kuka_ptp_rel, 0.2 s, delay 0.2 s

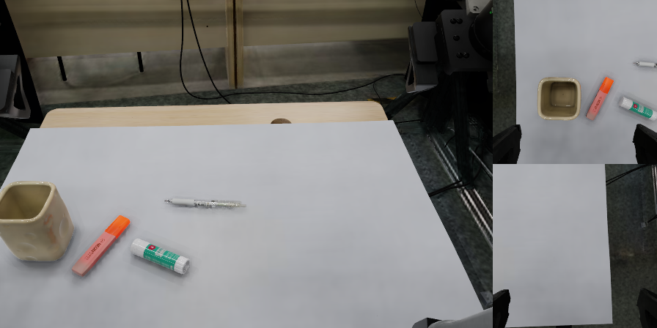R joints -14 73 89 -79 -5 -11, 268 -279 310, 46 -1 -89, -3 -100 0, 90. L joints 12 72 82 -74 7 11, 271 265 283, 45 -3 -89, -2 -100 2, 77. Camera -126 -25 578, 71 -3 -70, -4 -100 0

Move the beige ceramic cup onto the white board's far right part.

L: PTP_REL {A1 -0.08, A2 -2.69, A3 -7.94, A4 7.02, A5 0.20, A6 -0.11}
L: GRIP(57.1)
